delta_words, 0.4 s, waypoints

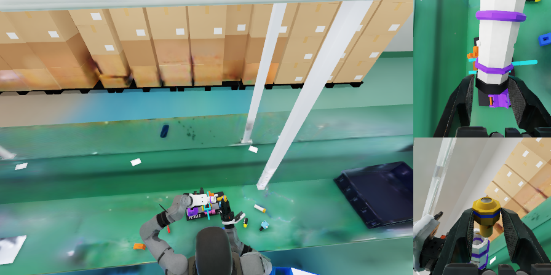R 80 854 330, -18 -48 86, 48 71 50, 29. L -36 895 346, 50 79 35, 9 35 -93, 36. Camera 1129, -1 75 66, 100 1 0

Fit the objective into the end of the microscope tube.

R left 9 up 6 near 3 tipaway 5 ccw 2 tipleft 3 close 29 L right 0 tipaway 0 close 36
